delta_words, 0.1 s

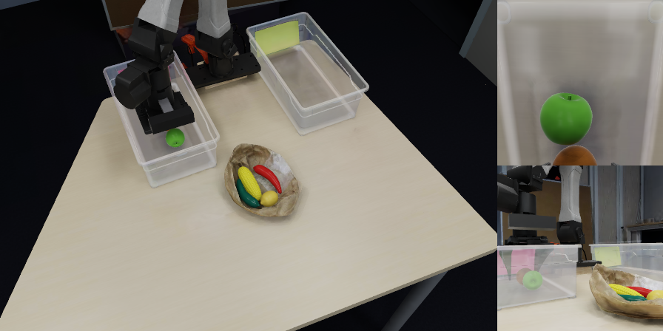R -208 849 757, 2 99 -10, -92 -2 -40, 61. Camera 880, 0 81 59, 100 0 0

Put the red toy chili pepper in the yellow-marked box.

R up 12 tipaway 0 close 1
